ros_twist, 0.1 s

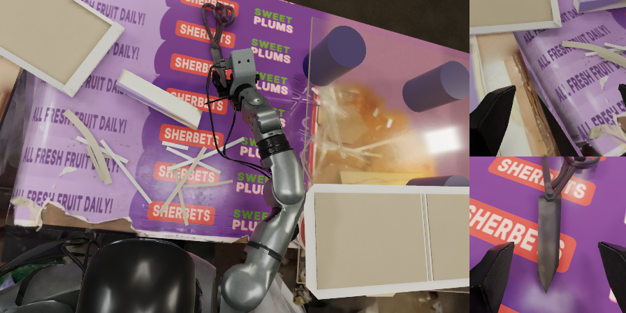R 473 -116 50, 75 27 -60, 35 -93 1, 66. L 165 345 171, 70 -41 -59, -49 -87 2, 82. Camera 149 9 717, 16 -23 -96, 9 -97 25

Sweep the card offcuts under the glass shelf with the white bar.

right_twist: {linear: {x: 0.001, y: 0.004, z: 0.002}, angular: {x: 0.00, y: 0.00, z: 0.00}}
right_gripper: {position: 0.066}
left_twist: {linear: {x: 0.000, y: 0.000, z: 0.000}, angular: {x: 0.00, y: 0.00, z: 0.00}}
left_gripper: {position: 0.082}
